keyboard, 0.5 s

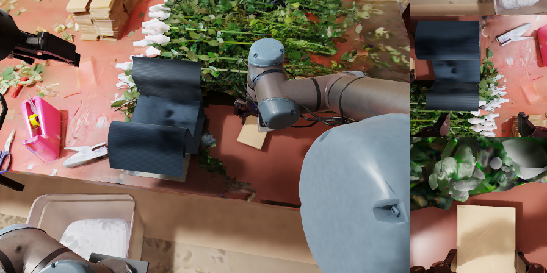R 94 733 437, -1 100 0, 92 0 -40, 75. L -307 328 356, 9 88 47, -98 0 18, 87. Camera 757, -8 87 48, 100 9 0

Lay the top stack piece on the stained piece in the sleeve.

R> d1 f4 w2 x16
